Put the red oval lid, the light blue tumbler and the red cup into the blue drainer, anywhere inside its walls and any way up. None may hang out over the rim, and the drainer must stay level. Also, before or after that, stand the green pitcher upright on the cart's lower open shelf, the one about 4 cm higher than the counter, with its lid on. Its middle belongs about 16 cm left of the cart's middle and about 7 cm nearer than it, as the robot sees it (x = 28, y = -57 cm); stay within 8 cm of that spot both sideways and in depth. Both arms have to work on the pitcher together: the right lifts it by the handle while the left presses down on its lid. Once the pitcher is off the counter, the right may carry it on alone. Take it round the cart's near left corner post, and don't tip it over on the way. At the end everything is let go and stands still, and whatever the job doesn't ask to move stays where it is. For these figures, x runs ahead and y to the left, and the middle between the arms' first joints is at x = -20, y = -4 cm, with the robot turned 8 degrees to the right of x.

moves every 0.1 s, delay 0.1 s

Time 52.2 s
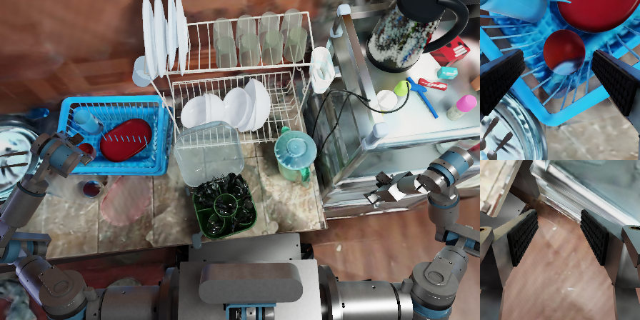C570 R607782325498598521578489562046e649756287 L361787364483593534570536438068e344737273

hold
L513493502501500497500e503501505
L547473504503500488500e511503518
L585448502504501478500e522504533
L609426493504505473500e532502545
L614413478503510473500e540497551
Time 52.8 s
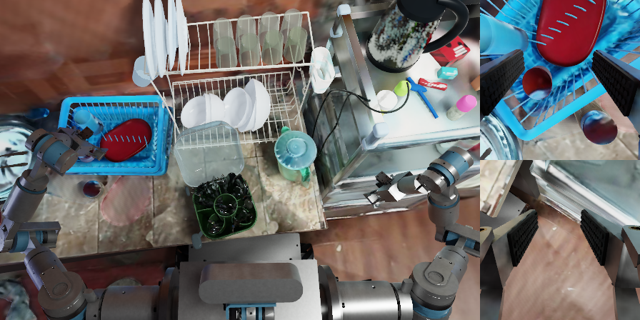C570 R607782325498598521578489562046e649756287 L385773364504593537576522439068e349738281

L602413463503514476500e544493550
L579424456503515481500e543490543
L554443459503514488500e536489534
L529467473503509494500e523491520
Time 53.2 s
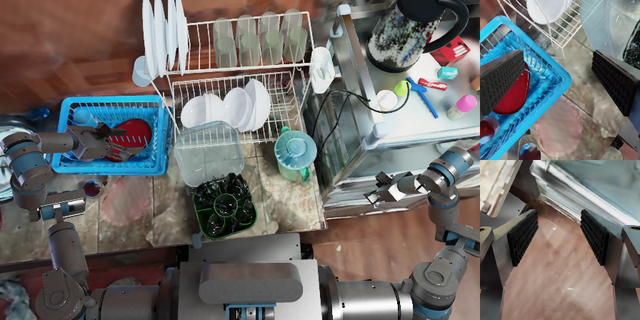C570 R607782325498598521578489562046e649756287 L424739350539584537568501427068e365735300

L511488490501504498500e509497507
L502498498
hold
hold
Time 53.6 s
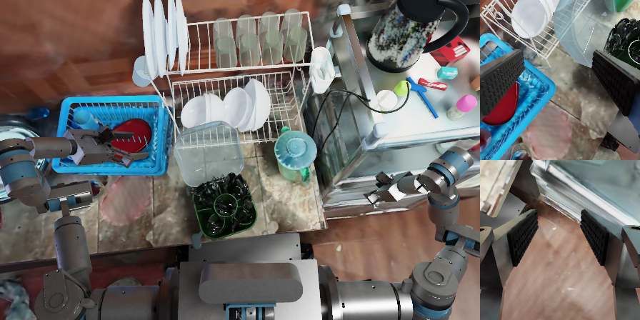C570 R607782325498598521578489562046e649756287 L429734345545582536564499423068e370733305

hold
L505500501e501500500
L518498504500502499500e505498503
L536496507499504497500e510494507
L553496509498506497500e515491511
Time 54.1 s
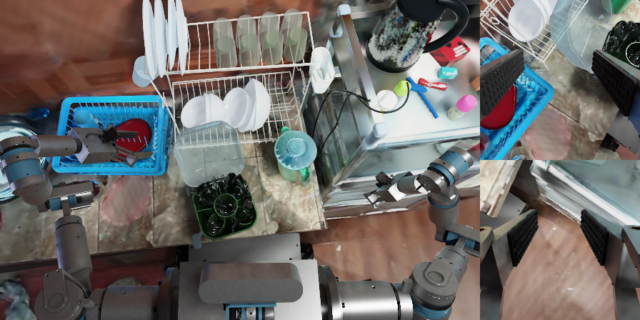C570 R607782325498598521578489562046e649756287 L434733346546582534562498421068e371732306

L567497509498507497500e520486514
L578498508498507496500e524484515
L587501507498507496500e528481516
L591505505498507497500e531478516
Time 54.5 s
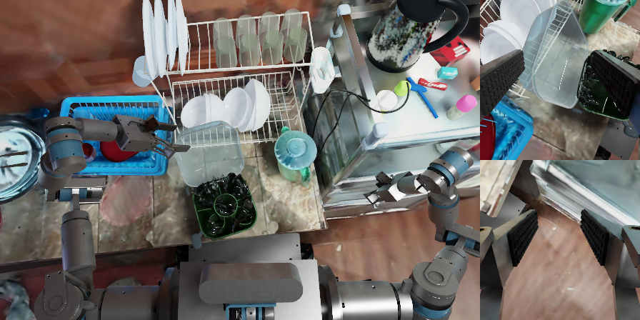C570 R607782325498598521578489562046e649756287 L464733351554580527553493416068e380726312

L593510504499506498500e535476516
L592516502500505499500e537475514
L588521501501505499500e538475511
L581524502502504500500e537476509
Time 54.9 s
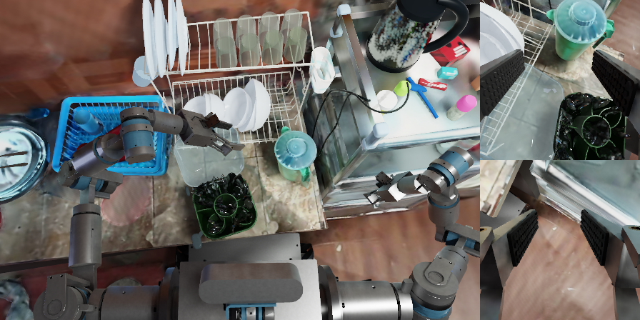C570 R607782325498598521578489562046e649756287 L503738353558579521546490412068e394717318

L573527503503503500500e537477506
L564528504504502500500e535480504
L554527505504501500500e532482502
L544524505504502500500e528484500
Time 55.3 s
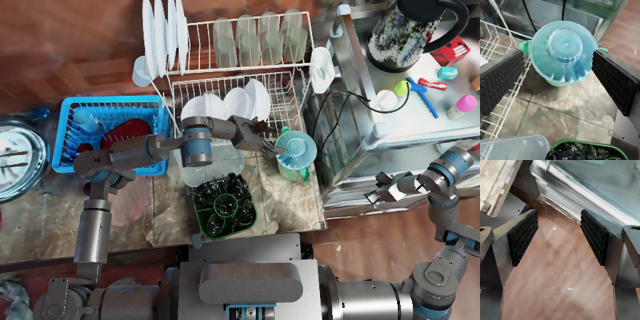C570 R607782325498598521578489562046e649756287 L533750355559578522543494410068e408708321

L533519505504502501500e523488499
L523514505504501501500e517491499
L514508503e509495499
L505503501e503498500
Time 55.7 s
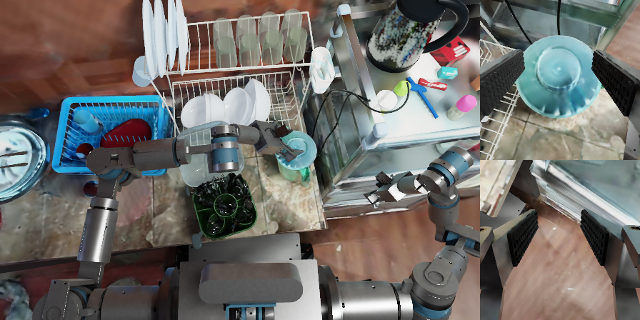C570 R607782325498598521578489562046e649756287 L545757358558577525541499409068e417703321

hold
hold
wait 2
R498502500500499501500e501501498
R493506500500496502500e503504492
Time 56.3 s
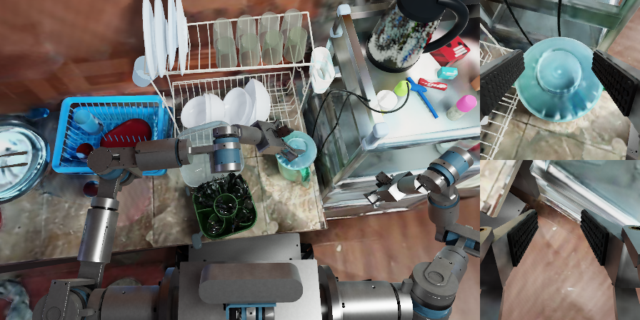C570 R607782325497598521578489562046e649756286 L546757358558577526541499409068e418703321

R487512498500493504500e506506484
R480516497500489507500e509509476
R475519495500487510500e511510468
R471521492501486511500e513509462
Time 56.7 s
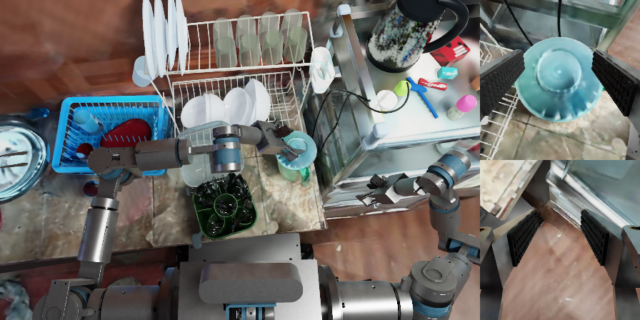C570 R601788324487597521569494572046e652759278 L546757358558577526541499409068e418703321

R468520490502486512500e514507458
R466517489502486514500e515503456
R466513489503487514500e515499455
R468509490505489514500e515495455
